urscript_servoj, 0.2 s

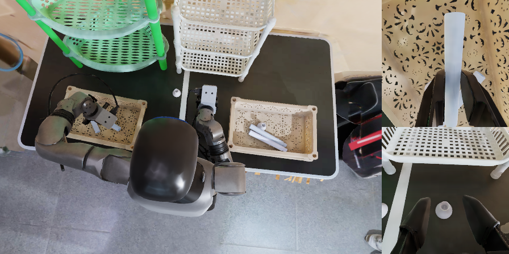R joints -19 -4 18 -23 25 55 -38, 325 -77 78, 87 -1 -49, 0 -100 2, 40. L joints -30 91 -50 12 1 -31 -58, 179 296 53, -8 -16 -98, -90 44 1, 16. Camera -27 -35 920, 24 1 -97, 10 -99 2
servoj([-0.3335, -0.0699, 0.3073, -0.4030, 0.4300, 0.9592, -0.6707]) # right
rq_move(130) # right
servoj([-0.5158, 1.5875, -0.8753, 0.2168, 0.0239, -0.5404, -1.0043]) # left
rq_move(205) # left

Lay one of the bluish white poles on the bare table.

servoj([-0.3326, -0.0652, 0.3207, -0.4270, 0.4318, 0.9585, -0.6691]) # right
servoj([-0.5192, 1.6214, -0.8660, 0.1895, -0.0168, -0.5343, -1.0322]) # left
rq_move(255) # left
